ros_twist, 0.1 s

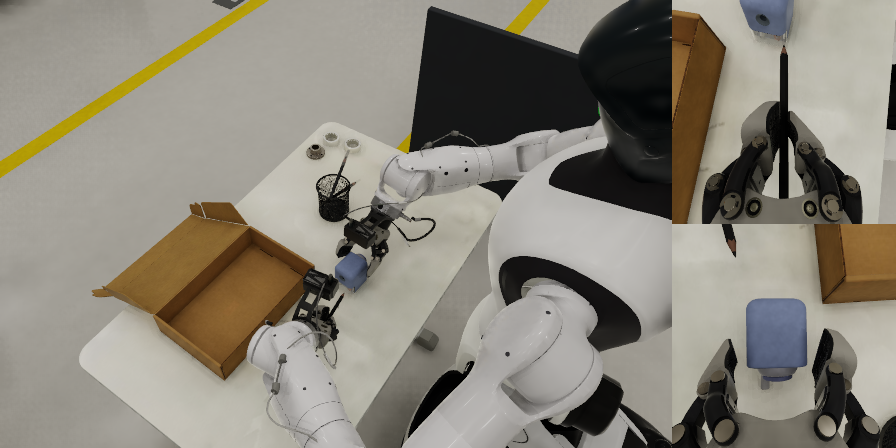R 423 7 61, 9 73 -68, 99 -13 0, 81. L 388 175 83, 8 -74 -67, -99 -11 0, 7. Camera 47 666 1126, 35 -54 -77, -84 -54 0

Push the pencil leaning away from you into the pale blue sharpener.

right_twist: {linear: {x: 0.000, y: 0.018, z: -0.020}, angular: {x: 0.00, y: 0.00, z: 0.00}}
right_gripper: {position: 0.080}
left_twist: {linear: {x: 0.000, y: 0.000, z: 0.000}, angular: {x: 0.00, y: 0.00, z: 0.00}}
left_gripper: {position: 0.000}
